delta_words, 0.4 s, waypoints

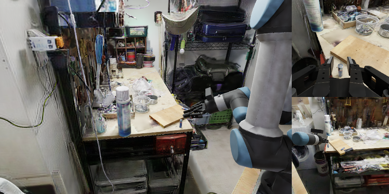R 210 466 752, -83 50 26, 30 0 95, 28. Camera 560, -1 44 90, 100 1 0

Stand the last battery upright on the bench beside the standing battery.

R right 9 down 4 away 45 tipnear 11 cw 4 tipright 23 open 1
